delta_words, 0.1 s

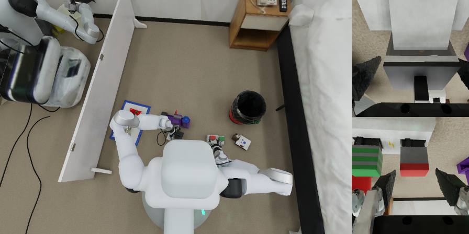R 321 1376 269, 0 72 70, -100 -3 3, 59. L 25 1429 310, 39 90 -17, 39 0 92, 101. Camera 1491, 0 95 32, 100 0 0

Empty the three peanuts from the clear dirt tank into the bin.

R left 21 up 36 near 9 tipaway 2 ccw 9 tipleft 1 open 1 L left 11 up 26 away 7 tipaway 0 open 1
